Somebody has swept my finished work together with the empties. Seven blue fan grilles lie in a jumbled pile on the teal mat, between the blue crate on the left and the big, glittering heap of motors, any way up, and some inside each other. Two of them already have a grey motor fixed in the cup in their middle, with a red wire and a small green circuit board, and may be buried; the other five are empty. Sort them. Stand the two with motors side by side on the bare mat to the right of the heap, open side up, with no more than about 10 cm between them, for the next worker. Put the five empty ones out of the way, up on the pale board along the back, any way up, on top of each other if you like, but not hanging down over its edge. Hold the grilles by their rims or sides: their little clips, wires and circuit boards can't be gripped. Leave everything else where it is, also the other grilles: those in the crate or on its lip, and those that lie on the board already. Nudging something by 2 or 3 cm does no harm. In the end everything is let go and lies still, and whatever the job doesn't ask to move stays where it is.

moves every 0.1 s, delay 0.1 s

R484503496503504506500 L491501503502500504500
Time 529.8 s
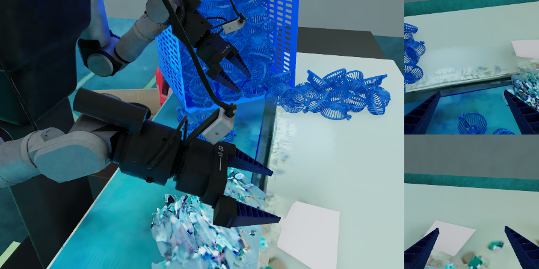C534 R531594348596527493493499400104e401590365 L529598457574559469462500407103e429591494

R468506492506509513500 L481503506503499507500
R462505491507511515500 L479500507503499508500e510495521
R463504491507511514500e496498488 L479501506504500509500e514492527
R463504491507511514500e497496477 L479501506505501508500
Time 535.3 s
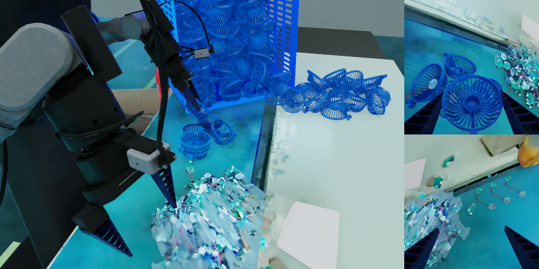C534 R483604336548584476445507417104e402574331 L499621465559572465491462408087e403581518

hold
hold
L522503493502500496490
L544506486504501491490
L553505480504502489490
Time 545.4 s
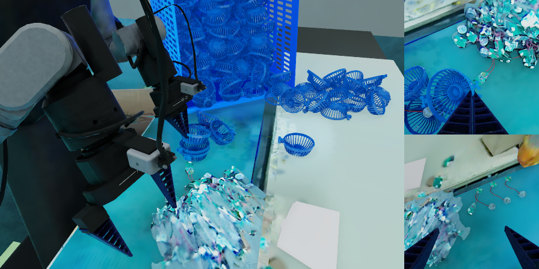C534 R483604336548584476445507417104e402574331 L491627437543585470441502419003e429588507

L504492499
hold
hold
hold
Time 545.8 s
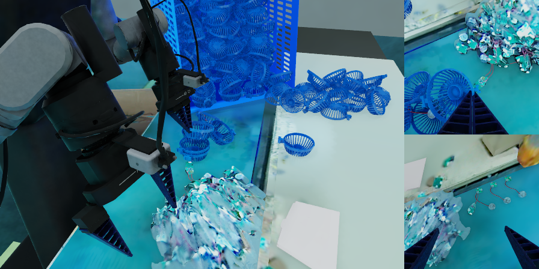C534 R483604336548584476445507417104e402574331 L492624436544585470441502419003e433588505

L522495493498501493498
L543491484496502486498
L552489482496501483498
L551490482497501483498
L549491481497502483498
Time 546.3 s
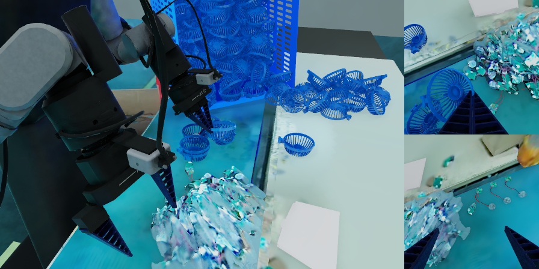C534 R483604336548584476445507417104e402574331 L509620430559573465441509420003e436588503

L549492481497502484498
L550498481500503489498
L551503481504503493498
L550510483508502499498
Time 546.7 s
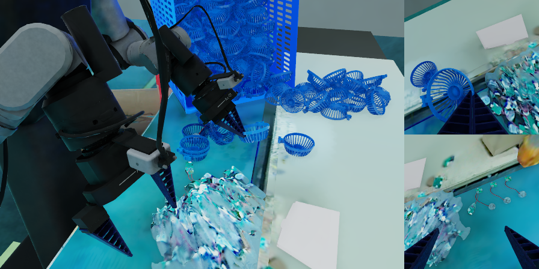C534 R483604336548584476445507417104e402574331 L529618422570560461440519422003e445586498

L547518484512503505498
L543521486514502508498
L540522489515501510498
L531527491511501508498
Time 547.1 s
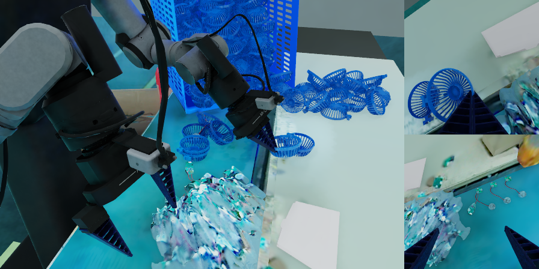C534 R483604336548584476445507417104e402574331 L547626415563571469435527428003e462579485

L526529494508501505498e524474470
L513527498504500503498e514483483
L508516500
L502510501
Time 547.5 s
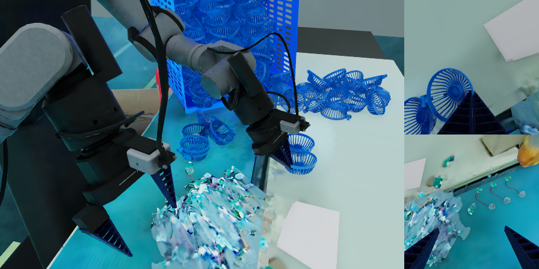C534 R483604336548584476445507417104e402574331 L556636412558577475433528431003e471570474

L501502500
hold
hold
L500500500500500500528
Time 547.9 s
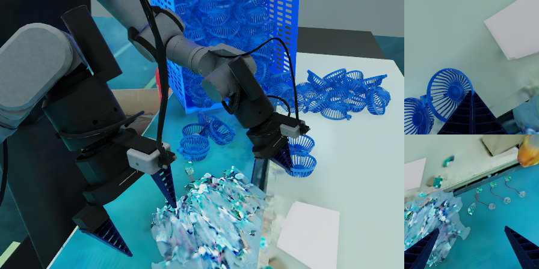C534 R483604336548584476445507417104e402574331 L556637412558577475433528431003e471570474

L500500500500500500528
L488481506500499500520
L477462512
L475463517498492501540e497506529
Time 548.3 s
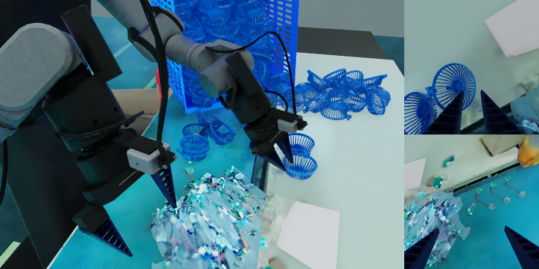C534 R483604336548584476445507417104e402574331 L553632414558578476434529431030e471571477

L477473521496485502540e496505520
L479480524497484502540
L480482525497483503540
L481482526496482503529
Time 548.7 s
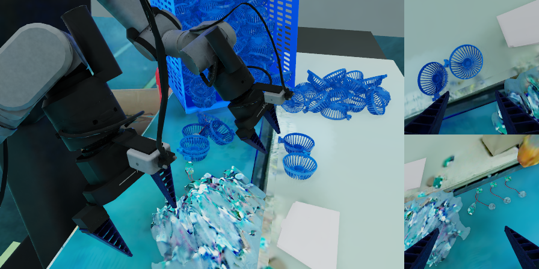C534 R483604336548584476445507417104e402574331 L543622423560579485449524417082e468574485

L480483526496482503513
L475490532495483504500
L471494537494484504500
L468504543495487505500
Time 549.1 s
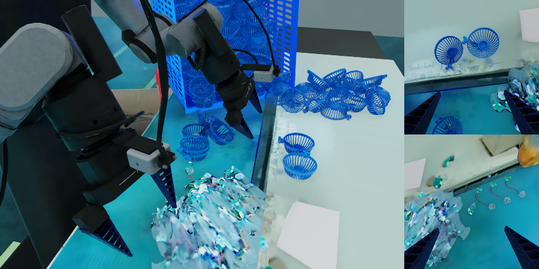C534 R483604336548584476445507417104e402574331 L533616435558582495470515406103e464577489

L467510542495491505500
L467519543495494506500e469508543
L468523541494497505500e466504546
L470526540495499504500
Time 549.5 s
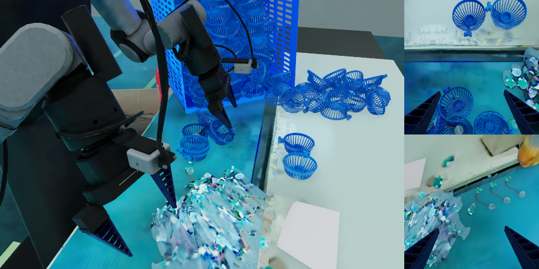C534 R483604336548584476445507417104e402574331 L520621452552585495480506402103e453582503

L469528539495500505500
L482517524498500503500
L495505510
L501498500
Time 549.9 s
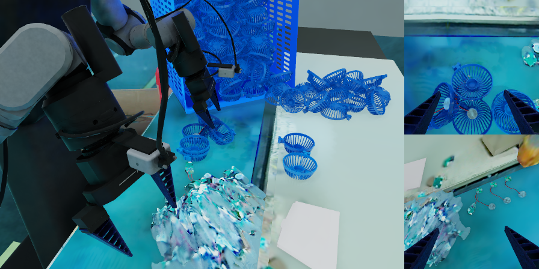C534 R483604336548584476445507417104e402574331 L511630464547588491480501402103e440582516

hold
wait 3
L507512499501502505500
L513524498502505511500
L515527498502503508500
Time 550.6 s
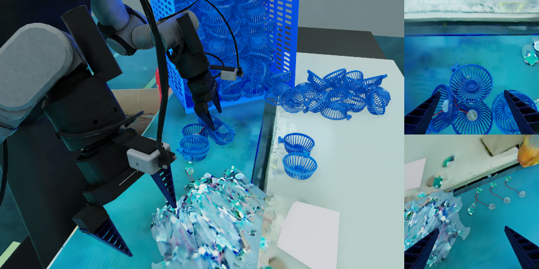C534 R483604336548584476445507417104e402574331 L512633463542590490477500403103e442581515

L514526499
L506520498
L503511499
L501504499500500500460
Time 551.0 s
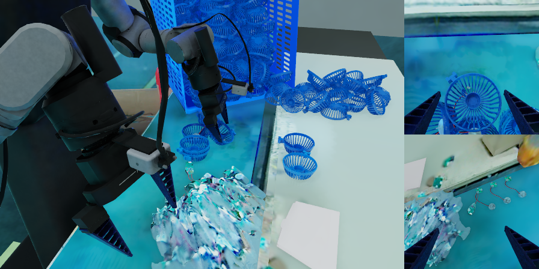C534 R483604336548584476445507417104e402574331 L517642463538592491476500403103e446581512

L500502500500500500460
L500501499500500500460
L499501500500500500460
L499501500500500500460
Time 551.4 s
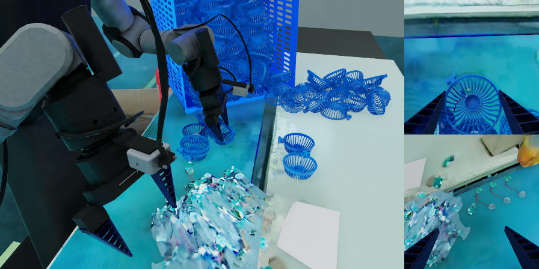C534 R483604336548584476445507417104e402574331 L517642462538592491476500403085e446581512

L499501500500500500460
L505486497499500495490
L512471494498500489490
L513472493496500484490
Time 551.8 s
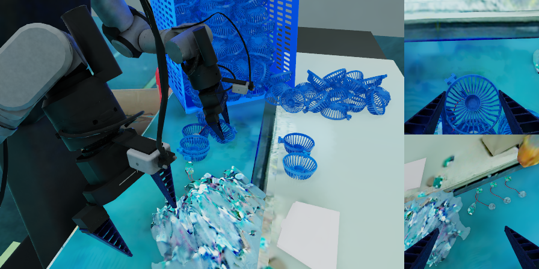C534 R483604336548584476445507417104e402574331 L519638462543590490476501403084e445582513

L510481495495500482490
L501494498497500490490
L498500499
hold
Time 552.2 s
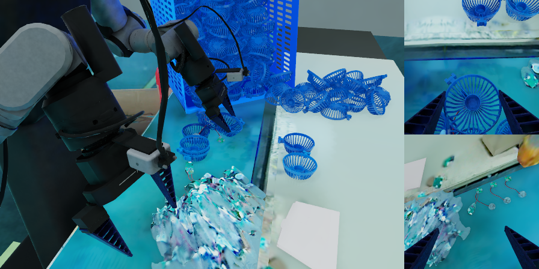C534 R483604336548584476445507417104e402574331 L522632460559580486477501403084e439582515

hold
hold
L518498503498494496490
L536496507496488491490
L544495508496486490490
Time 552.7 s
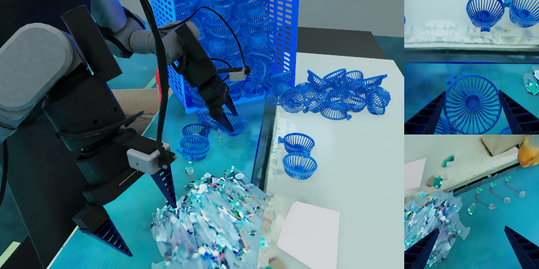C534 R483604336548584476445507417104e402574331 L527632461563577488482500402084e439583514

L543496507496486491490
L543495507495487490490
L542496508495487490490
L542497509496486490490
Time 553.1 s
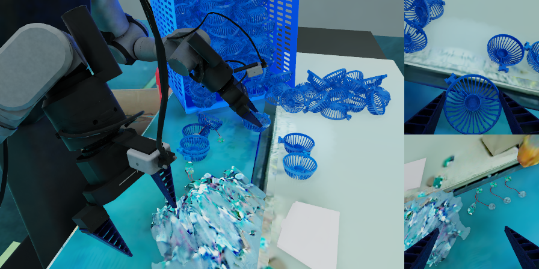C534 R483604336548584476445507417104e402574331 L545630464575566497502494400084e443585505

L543496507496486490490
L542496507496486491490
L543496508496486491490
L535507504497490493490
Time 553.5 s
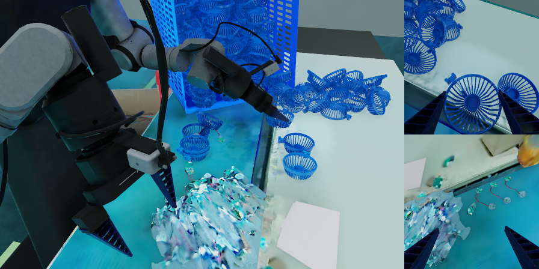C534 R483604336548584476445507417104e402574331 L562628467583554510521486403084e449586494

L526518502498493495490
L513520501499496499490
L506516500e512493500
L503507500e508495505
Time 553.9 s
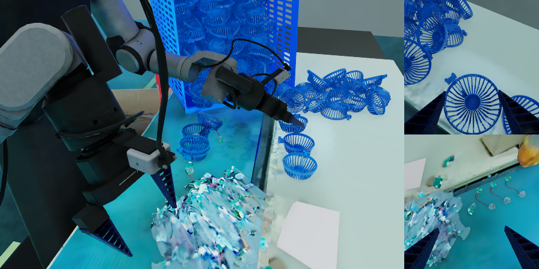C534 R483604336548584476445507417104e402574331 L571634468585550516529482406084e455584486

L502501500
hold
hold
L500500500500500500520
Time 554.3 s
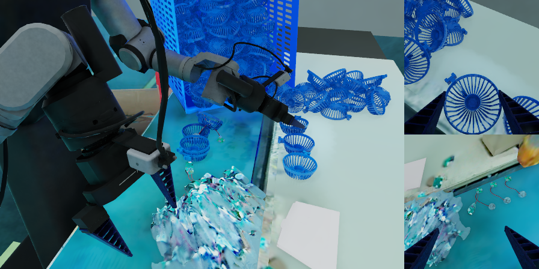C534 R483604336548584476445507417104e402574331 L572635468585550517529482406084e456583488

L500500500500500500520
L482486496500501500517
L464473493501502500500
L454476487503507503460e474508530
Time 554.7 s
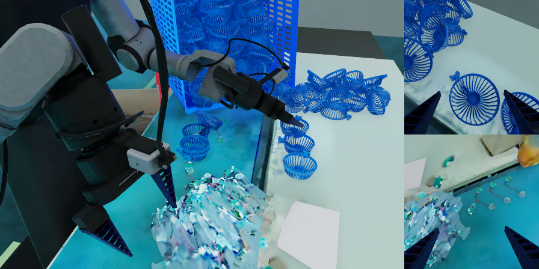C534 R483604336548584476445507417104e402574331 L567631467585550516528483405103e454584490

L453483484505512506460e480503532
L452487483507515507460
L452488482507515507460
L452490483507515507472
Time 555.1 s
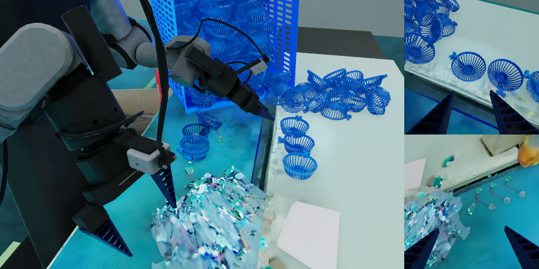C534 R483604336548584476445507417104e402574331 L548625461582557506512494401050e445586501

L452491483507515507488
L452495483507515507500
L452498483507515507500
L451502483508515508500
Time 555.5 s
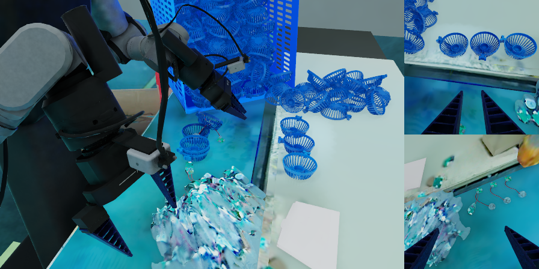C534 R483604336548584476445507417104e402574331 L528622454576565496490505401031e440585508

L451505483508515508500
L452509483507515507500
L451512484507515508500e487503501
L451515485508515508500e487504498
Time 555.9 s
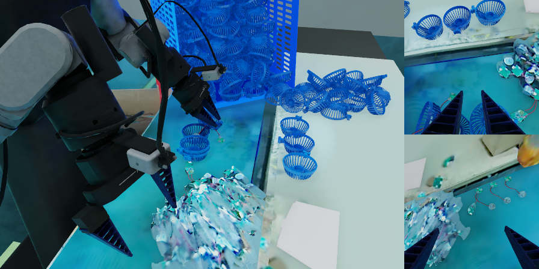C534 R483604336548584476445507417104e402574331 L508624447567574488468514406031e437585511

L451515483507514508500
L451516484507514508500
L451516483507515508500
L471510491504509505500
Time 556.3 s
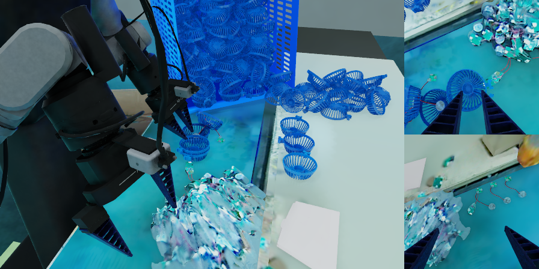C534 R483604336548584476445507417104e402574331 L489631441554582484447519418031e434586510

L491502497
hold
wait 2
L500503502499506500500
L501506503498513501500
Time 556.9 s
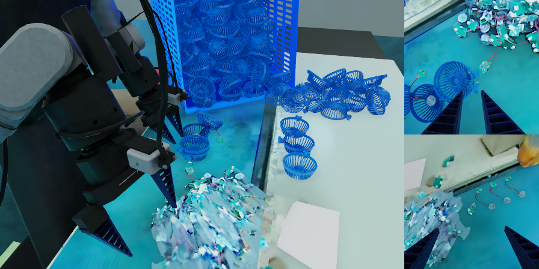C534 R483604336548584476445507417104e402574331 L484632439551584481440519422031e433586510

L502507505498515501500
L503506505498514501500
L506513500498510501500
L511520497499505500500
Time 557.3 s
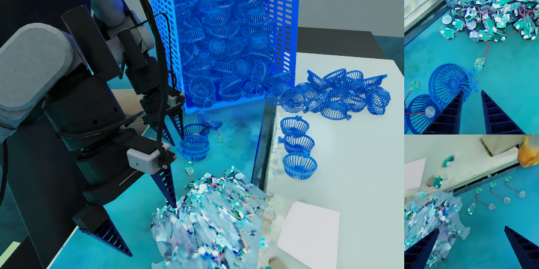C534 R483604336548584476445507417104e402574331 L484636440544584469425515435031e435581520

L509516496
L505510497
L502504497499501500469
L501501499500501500469
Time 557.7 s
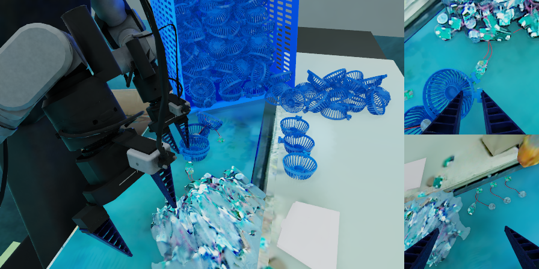C534 R483604336548584476445507417104e402574331 L487641439543584467423515438024e437580520

L501500500500500500483
L500500499500500500494
L500500499500500500495
L500500499500500500495
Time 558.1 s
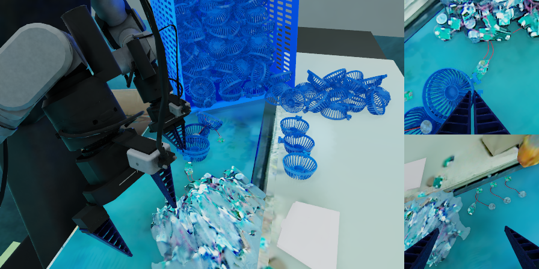C534 R483604336548584476445507417104e402574331 L487641439543584467423515438006e437580521

L501487499
L502474498
L508467495
L511467494
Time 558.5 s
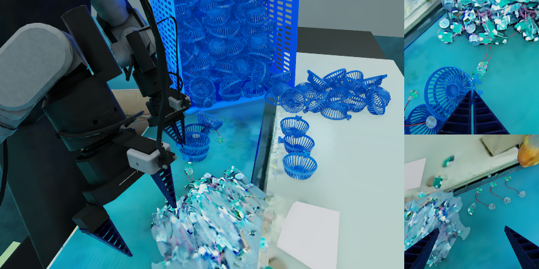C534 R483604336548584476445507417104e402574331 L487635438542585467423514438005e439580520

L509480496e506502493
L504493497e499503497
hold
hold
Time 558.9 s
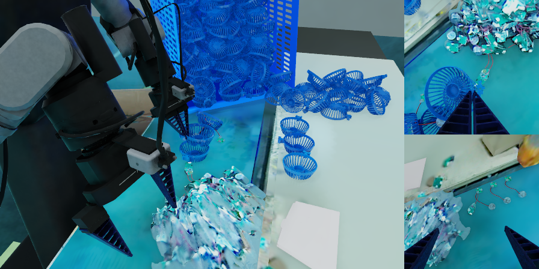C534 R483604336548584476445507417103e402574331 L490629437543584467423515438005e442580517

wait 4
L518495493498493496496
L536491486497487493496
L543489483496485492496
L544489484496484492496
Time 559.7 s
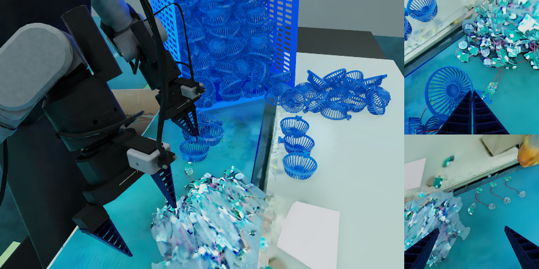C534 R483604336548584476445507417103e402574331 L499627433552580470432517428005e444583511

L546490484497485493496
L548490482497486494496
L551492482498491496496
L551495481499496499496
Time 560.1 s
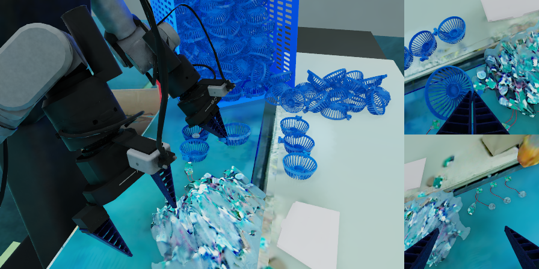C534 R483604336548584476445507417103e402574331 L518623426564574479450519415005e450585497

L554498482501501502496
L553500481502506504496
L555500482502508506496
L554501482502510507496
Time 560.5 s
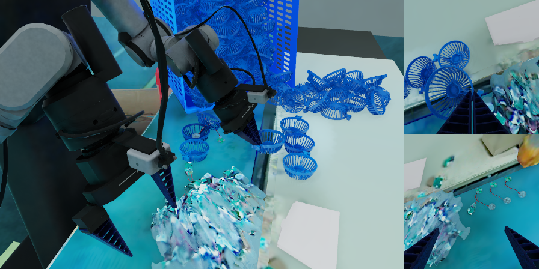C534 R483604336548584476445507417103e402574331 L538623418560577477445518418005e464578486

L545509486501507505496
L535519491501504504496
L518522495501502503496
L510514500
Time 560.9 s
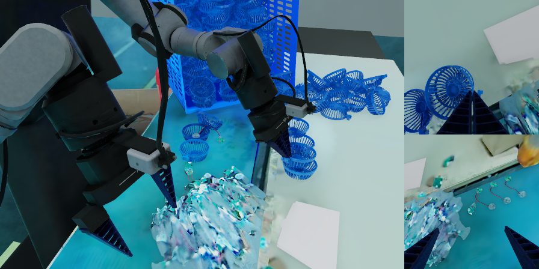C534 R483604336548584476445507417103e402574331 L554628412551581472436515425005e474568476

L502508500
hold
L501499499e503497503
Le503497503
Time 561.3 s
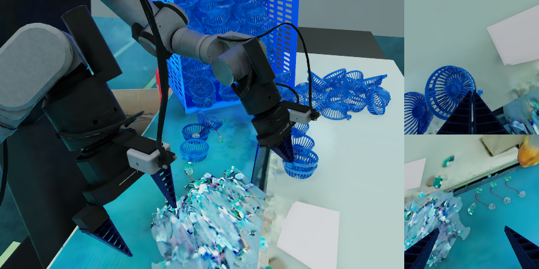C534 R483604336548584476445507417103e402574331 L555631412551582472436514425005e474567474

L502498500
hold
hold
hold
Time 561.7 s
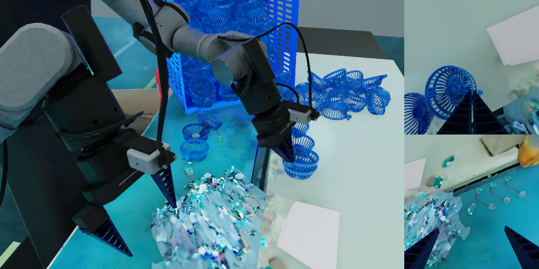C534 R483604336548584476445507417103e402574331 L556631412551581472436515425005e475566474

L500500500500500500527
L500500501500500500527
L490479506500500500519
L480459510
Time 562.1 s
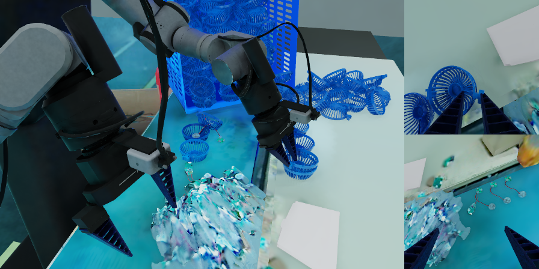C534 R483604336548584476445507417103e402574331 L555630413551582473436515425028e475566475

L486471505
L495491500
L498502502
L499501501
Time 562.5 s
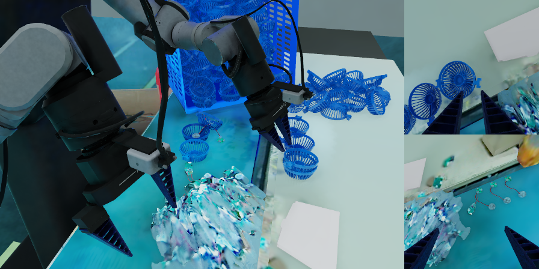C534 R483604336548584476445507417103e402574331 L551620414551581472436515425030e475567481

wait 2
L497503502e498503502
L490506505499499502500e494508506
L482510510498498503500e487515512
L475512516496497504500e480521518
